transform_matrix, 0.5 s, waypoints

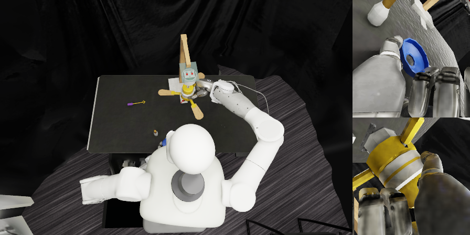R 544 6 261, -20 67 -72, -96 -26 2, 76, tips -52 -59 203, -50 -149 201, -17 -80 100, 3 -81 93, 21 -87 83. L 265 115 67, 100 4 1, 4 -100 0, 68, tips -44 66 201, -45 149 201, -13 80 100, 8 81 93, 26 87 83. Camera 1 43 1275, 35 2 -94, 9 -100 1
right matrix: 0.177 -0.964 -0.198 0.544 -0.698 -0.264 0.666 0.006 -0.694 0.020 -0.719 0.261; gripper: 0.076; thumb: -0.052 -0.059 0.203; index: -0.050 -0.149 0.201; middle: -0.017 -0.080 0.100; ring: 0.003 -0.081 0.093; little: 0.021 -0.087 0.083
left matrix: -0.006 0.041 0.999 0.265 0.002 -0.999 0.041 0.115 1.000 0.002 0.006 0.067; gripper: 0.068; thumb: -0.044 0.066 0.201; index: -0.045 0.149 0.201; middle: -0.013 0.080 0.100; ring: 0.008 0.081 0.093; little: 0.026 0.087 0.083

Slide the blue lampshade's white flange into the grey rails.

right matrix: 0.176 -0.965 -0.195 0.544 -0.698 -0.262 0.666 0.006 -0.694 0.019 -0.720 0.261; gripper: 0.033; thumb: -0.052 -0.058 0.203
left matrix: -0.355 -0.087 0.931 0.330 -0.368 -0.902 -0.225 0.082 0.859 -0.423 0.288 0.084; gripper: 0.023
